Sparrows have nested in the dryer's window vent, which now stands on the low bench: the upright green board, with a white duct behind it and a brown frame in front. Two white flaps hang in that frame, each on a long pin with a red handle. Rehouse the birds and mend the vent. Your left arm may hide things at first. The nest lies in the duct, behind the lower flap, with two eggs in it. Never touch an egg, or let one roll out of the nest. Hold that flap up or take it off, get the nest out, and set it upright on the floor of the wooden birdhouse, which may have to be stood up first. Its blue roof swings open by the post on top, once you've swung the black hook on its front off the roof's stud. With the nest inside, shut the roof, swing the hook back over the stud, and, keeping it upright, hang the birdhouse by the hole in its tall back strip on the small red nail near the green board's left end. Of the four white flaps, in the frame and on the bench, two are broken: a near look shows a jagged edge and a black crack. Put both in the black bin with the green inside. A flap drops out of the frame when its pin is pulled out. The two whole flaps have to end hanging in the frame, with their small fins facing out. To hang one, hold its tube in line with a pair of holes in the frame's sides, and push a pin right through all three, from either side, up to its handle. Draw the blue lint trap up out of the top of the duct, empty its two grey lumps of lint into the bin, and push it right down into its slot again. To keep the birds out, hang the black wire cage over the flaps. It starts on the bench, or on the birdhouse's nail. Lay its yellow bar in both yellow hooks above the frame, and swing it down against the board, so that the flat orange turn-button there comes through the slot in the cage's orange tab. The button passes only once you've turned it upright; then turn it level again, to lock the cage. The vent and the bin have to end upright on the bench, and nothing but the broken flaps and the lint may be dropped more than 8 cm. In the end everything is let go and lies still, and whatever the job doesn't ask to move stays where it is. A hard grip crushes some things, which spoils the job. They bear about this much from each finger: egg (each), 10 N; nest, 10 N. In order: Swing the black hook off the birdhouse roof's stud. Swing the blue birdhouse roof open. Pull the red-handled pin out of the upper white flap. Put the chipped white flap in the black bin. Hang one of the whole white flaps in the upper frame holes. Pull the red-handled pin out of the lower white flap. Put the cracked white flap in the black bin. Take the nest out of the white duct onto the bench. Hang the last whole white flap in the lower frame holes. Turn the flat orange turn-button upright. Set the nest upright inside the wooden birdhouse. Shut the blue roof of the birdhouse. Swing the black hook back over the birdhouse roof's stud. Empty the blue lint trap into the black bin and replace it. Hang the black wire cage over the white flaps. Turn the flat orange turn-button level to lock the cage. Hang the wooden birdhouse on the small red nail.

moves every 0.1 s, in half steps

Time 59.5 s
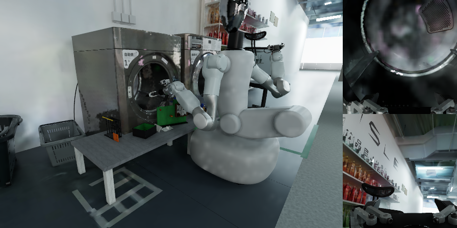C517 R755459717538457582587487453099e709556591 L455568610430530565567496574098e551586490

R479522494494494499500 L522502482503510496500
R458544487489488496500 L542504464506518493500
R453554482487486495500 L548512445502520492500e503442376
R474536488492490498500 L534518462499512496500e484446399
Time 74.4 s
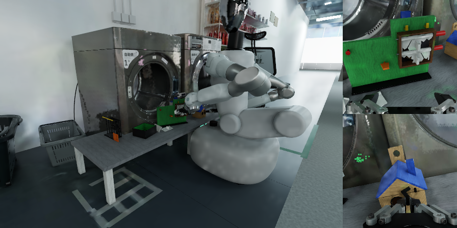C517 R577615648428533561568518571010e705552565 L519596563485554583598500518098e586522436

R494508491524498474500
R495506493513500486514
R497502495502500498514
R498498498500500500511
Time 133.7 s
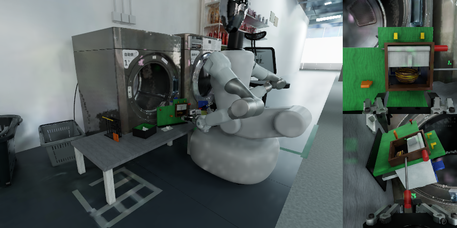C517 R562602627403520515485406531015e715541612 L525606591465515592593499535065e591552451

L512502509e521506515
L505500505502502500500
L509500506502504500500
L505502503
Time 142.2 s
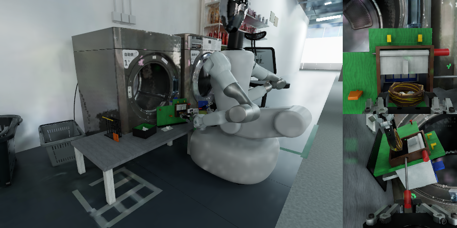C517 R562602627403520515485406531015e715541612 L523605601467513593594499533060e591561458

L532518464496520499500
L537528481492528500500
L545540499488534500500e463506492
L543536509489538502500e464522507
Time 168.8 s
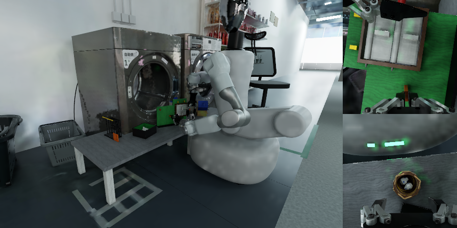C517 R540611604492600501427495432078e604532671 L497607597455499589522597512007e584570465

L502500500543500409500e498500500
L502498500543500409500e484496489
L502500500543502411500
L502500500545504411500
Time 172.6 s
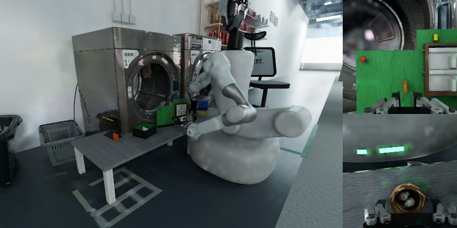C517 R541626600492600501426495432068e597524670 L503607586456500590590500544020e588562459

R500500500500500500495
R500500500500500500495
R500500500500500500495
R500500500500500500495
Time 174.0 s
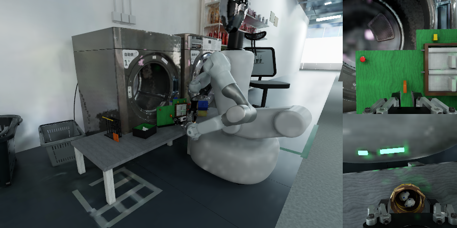C517 R542624600493600501427495432061e597522670 L503607586456500590590500544020e588562459

R505452507500498500500
R514450513500496500500e509446514
R534450525500492500500e530434523
R551454537500488500500
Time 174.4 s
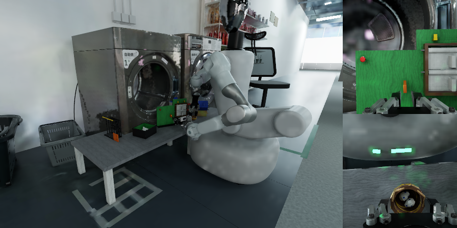C517 R546614603493600501430495429061e601513673 L503607586456500590590500544020e588562459

R563458542500488498500
R560454543500490500500
R561454541500490500500e577440522
R561454541500490498500e580438517
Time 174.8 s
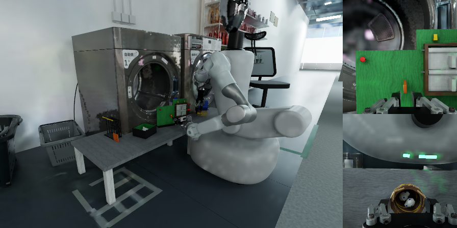C517 R558605612493600500437496423061e616503679 L503607586456500590590500544020e588562459

R561456541500488498500
R561456541500490500500
R557458542500494500500
R555462542
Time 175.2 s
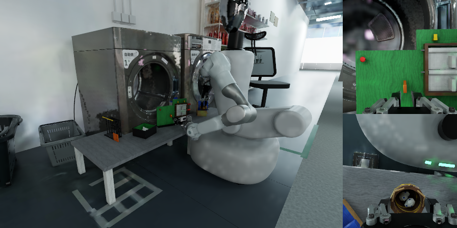C517 R568597619494600500443496418061e632496681 L503607586456500590590500544020e588562459

R537474530e566468495
R536476532e569470492
R547474538500506498500
R536478532500508500500
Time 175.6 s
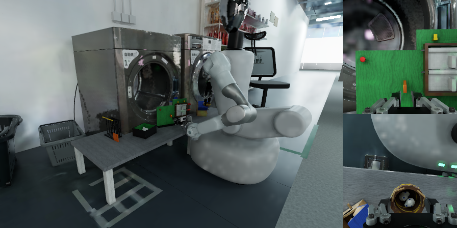C517 R577591627494600501441497419061e650491679 L503607586456500590590500544020e588562459

R534480534498512500500
R542478545500518500500
R531482539500516502500
R533484538498518502500
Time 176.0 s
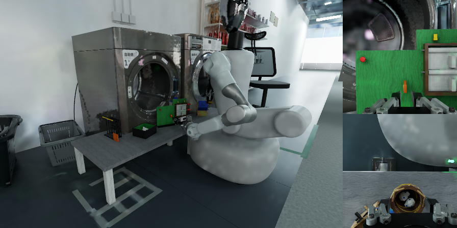C517 R584587635494600501434497425061e665492675 L503607586456500590590500544020e588562459

R539482549500526500500e582504468
R531486539500522500500e561498474
R533490539500524500500
R538488551500530500500
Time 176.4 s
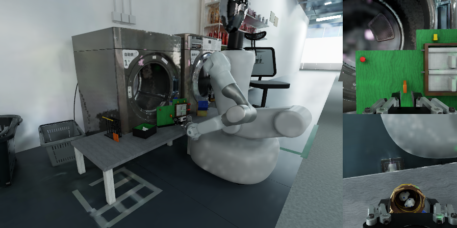C517 R591584644495600502422498437061e678494670 L503607586456500590590500544020e588562459

R528488541500526502500
R528488543500526502500
R534486552500530502500
R526488542498526502500
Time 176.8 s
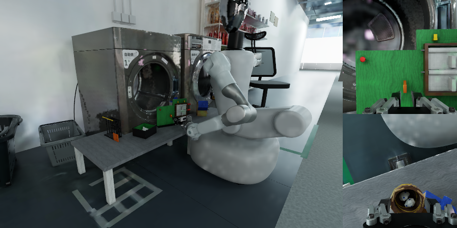C517 R598582653495600503412497453061e689499663 L503607586456500590590500544020e588562459

R519496547498522502500
R518500563500524502500
R512500551502518500500
R488516538500504500500
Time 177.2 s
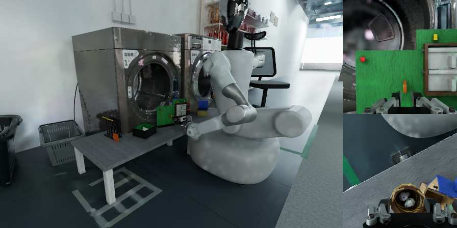C517 R600583663495600504407497464061e692502661 L503607586456500590590500544020e588562459

R466532538500492502500
R474528529500492500500
R468528516500488500500
R450538512498480500500
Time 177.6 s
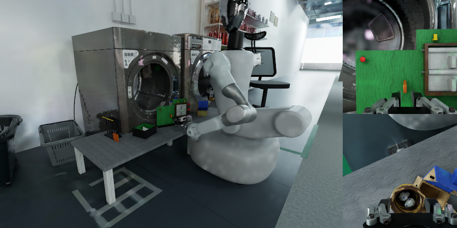C517 R593589668494600503410496456061e685499666 L503607586456500590590500544020e588562459

R461530508498482498500
R459530510500482498500
R449536508500478500500
R460530508500482500500
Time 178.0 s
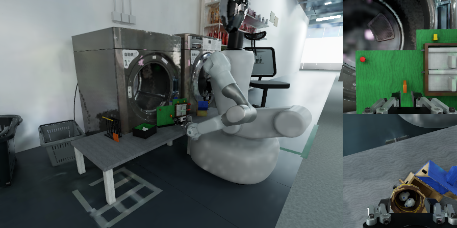C517 R584596669494600502417496444061e674495672 L503607586456500590590500544020e588562459

R466524507500486500500
R468524506500486500500
R470522506500486500500
R474516505500490500500
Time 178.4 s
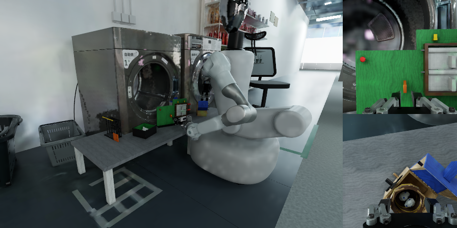C517 R579601671494600501423496436061e666495675 L503607586456500590590500544020e588562459

R481512504500494500500
R485512501500494500500
R489512502
R492512500
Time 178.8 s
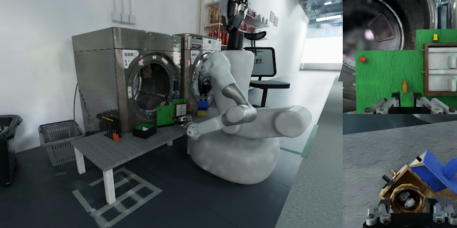C517 R576604671494600501425496434061e663495676 L503607586456500590590500544020e588562459

R492512500500498502500
R492512500
R494510501498498500500
R496506501
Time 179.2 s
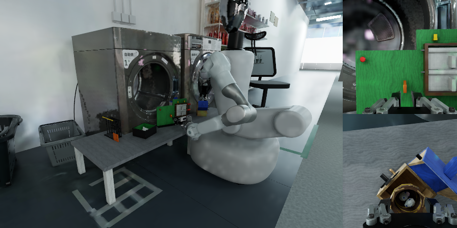C517 R575606671494600501426496433061e661496677 L503607586456500590590500544020e588562459

hold
hold
hold
R498506498
R498510498
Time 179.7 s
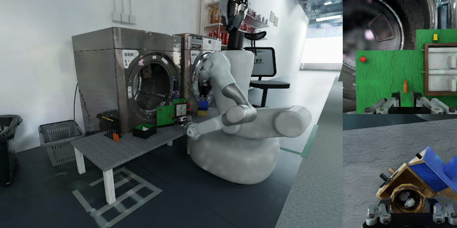C517 R575606671494600500426496432061e661496677 L503607586456500590590500544020e588562459

R498512498
R498512500502500502500
R498514500
R501512496
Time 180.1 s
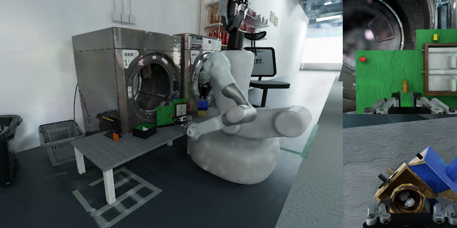C517 R575609671493600501427495432061e660497677 L503607586456500590590500544020e588562459

R500512500
R498514500502502500500
R500512500
R498512498
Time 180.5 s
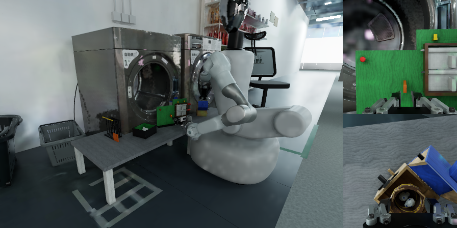C517 R575612671493600502426496433061e660498678 L503607586456500590590500544020e588562459

R498514498
R498512500
R498512500
R498514502
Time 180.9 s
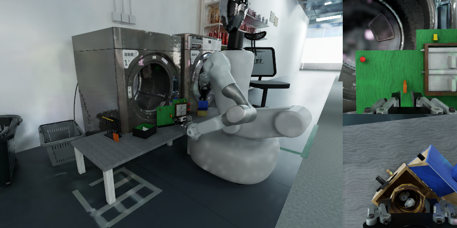C517 R574614671493600502426496433061e658499678 L503607586456500590590500544020e588562459

R500514500e489494502
R500512502e489494502
R499512504
R498512502
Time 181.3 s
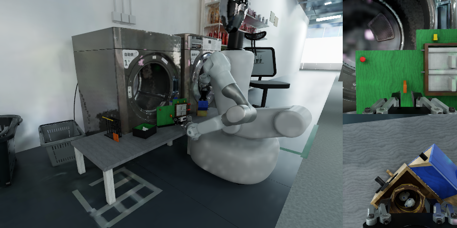C517 R574617671493600502426496433061e657498678 L503607586456500590590500544020e588562459

R498512500
R498512500
R498512502
R498514502
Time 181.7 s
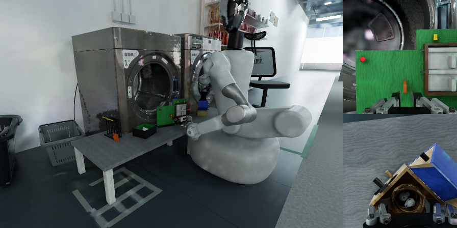C517 R574620671493600502426496433061e655499679 L503607586456500590590500544020e588562459

R498514502
R500512500
R498512500
R498514500
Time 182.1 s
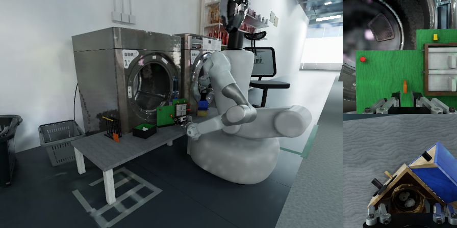C517 R574623671493600502426496433061e654500679 L503607586456500590590500544020e588562459

R498512500
R500506500500500500506
R500502502500500500506
hold
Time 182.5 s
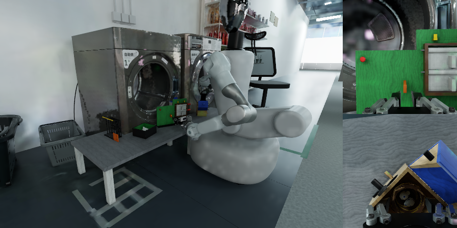C517 R574624671493600502426496433066e654501679 L503607586456500590590500544020e588562459

hold
hold
hold
hold
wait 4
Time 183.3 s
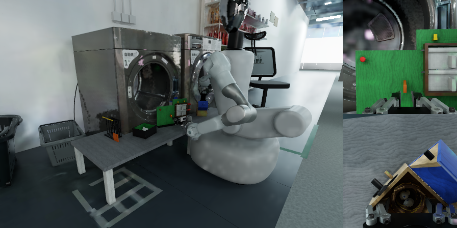C517 R574624671493600502426496433066e654500679 L503607586456500590590500544020e587562458

R500480498 L497484504493504496534
R502462498 L495466505483510492534
R502450502 L493446505483514494525
R502450502 L497448504483516494509
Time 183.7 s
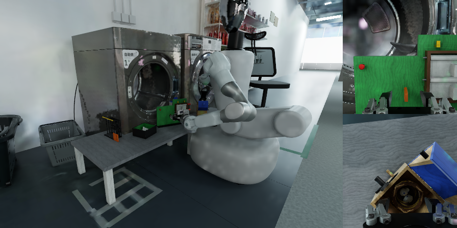C517 R574617671493600501426496433067e656498679 L501601587462512592592498538052e583558453

R502450502 L499452504481516494500
R502450502 L499450506481516494500
R509450508 L500448508483516494500
R515452515 L498450508483514494500
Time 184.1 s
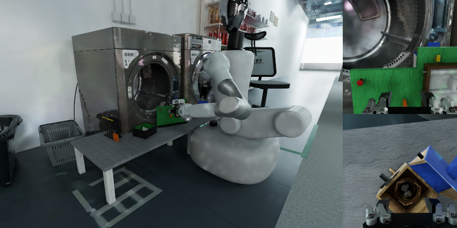C517 R576607671493600501426496432067e662495676 L500593588472527592595496530054e573552446

R527456520501504506500 L498450508481514494500
R533458519500506512500 L498448510483516494500
R532470505497512524465 L496444511484516497500
R524480491497516534465 L494446511482516496500e404478488
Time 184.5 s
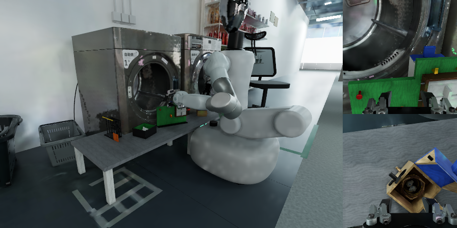C517 R581601673481598501424486436049e679498669 L500584589483541589597492522054e561549444

R526486481497518536474 L493444515482516496500e389472491
R524484481497518536492 L493446515482516498500
R525484479497518534500 L494446517482514498500
R525488479497520534500 L494444521482514498500e369448510
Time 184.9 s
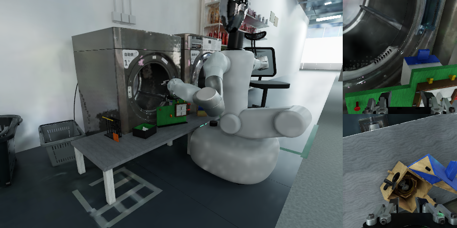C517 R585598670457590503424466445032e701507651 L500576591494554584598487515054e540544444

R525488479495518534500 L493444531482510500500e333382506
R527490479495518534500 L499458533475510501500
R526490483495518534500e562504386 L517478536473508503500
R526490481495518532500e551488394 L515482544474502505500
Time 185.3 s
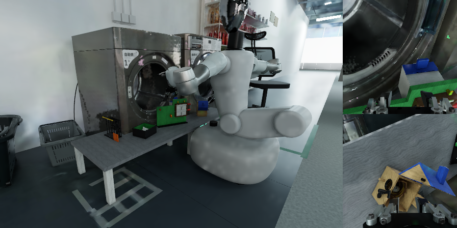C517 R589596665437577506429446455032e716512629 L500569597497565576597485517054e511520450

R524484495500516529500 L522486550478500506500e370324587
R520486490498516528500 L518490551481496510500
R523492486496516528500 L538524543480496506500
R524492484496516528500e518486422 L543530540482494507500
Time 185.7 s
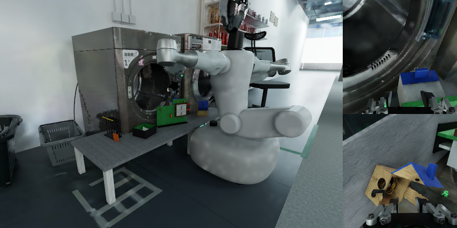C517 R592593662422562512439431461032e722512611 L502566608488572569595489528054e491491469

R525494487496516528500e512482431 L538526543484492507500e442380649
R525494489497516526500 L540528541484494507500e453402656
R527496489496518528500 L538526543486494507500
R528494485495518532500 L538524545487492505500
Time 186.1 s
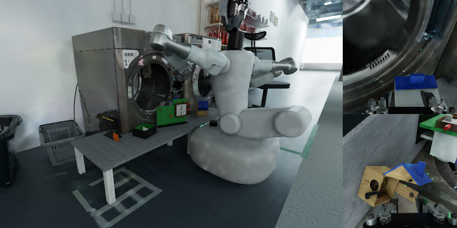C517 R596590659412544519452418468032e724511598 L507569616479576561592495538054e483473496

R526498483495518534500 L538526545487492505500
R522500484497518534500 L537524549489492506500
R512506480495518532500e497526467 L529520528491496504500
R505508477495518532500e495534474 L520512512
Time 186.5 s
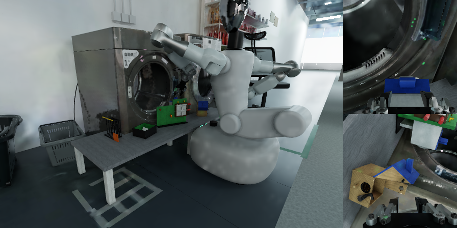C517 R598589655407521529472408474032e723516588 L511572623473579555590500544054e481468518

R485516466495516534500 L508506502e496510507
R469526463493518533500 Le495510497
R465530464493514525500
R467528471495508515500
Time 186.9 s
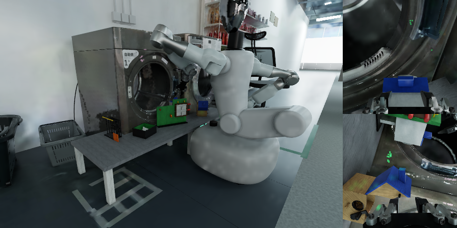C517 R592592648407502538489403479032e720530583 L512572623473579555590500544054e481469519

R471520482498506512500
R478514487498506510500
R484514489498504508500
R486510491501504506500
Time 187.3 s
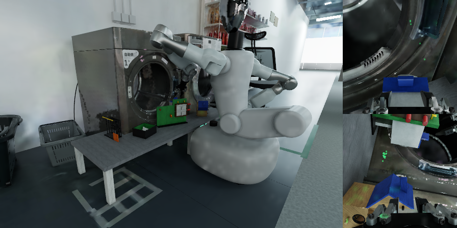C517 R588595645409497540495402480032e717538580 L512572623473579555590500544054e481469519

R487508495
R487506495499504504500
R489506496
R489506496499502504500
